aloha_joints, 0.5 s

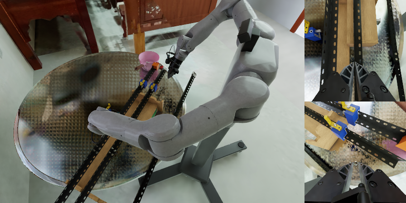R joints 17 -28 -52 -112 102 28 -7, 384 -188 124, 26 32 -91, 55 -82 -13, 11. L joints 7 -38 21 -61 -29 -2 -64, 461 317 107, 0 -31 -95, -100 1 0, 2. Camera 120 640 940, 26 -56 -78, -91 -42 0
[0.128, -0.657, 0.366, -1.064, -0.505, -0.037, -1.113, 0.02, 0.300, -0.482, -0.906, -1.947, 1.772, 0.490, -0.125, 0.13]

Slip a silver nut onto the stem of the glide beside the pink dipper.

[0.128, -0.657, 0.366, -1.064, -0.505, -0.037, -1.113, 0.00, 0.393, -0.501, -0.954, -1.741, 1.626, 0.661, 0.146, 0.00]
